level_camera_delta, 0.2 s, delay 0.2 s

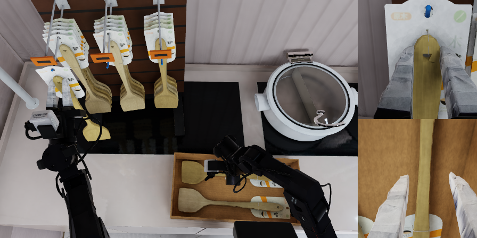R 173 981 238, -13 99 10, 5 -10 99, 41. L -288 551 345, -9 -39 92, 100 -1 10, 24. Camera 1042, 0 91 42, 100 0 0

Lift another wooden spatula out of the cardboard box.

R498515499500500500499 L500504505500500500499
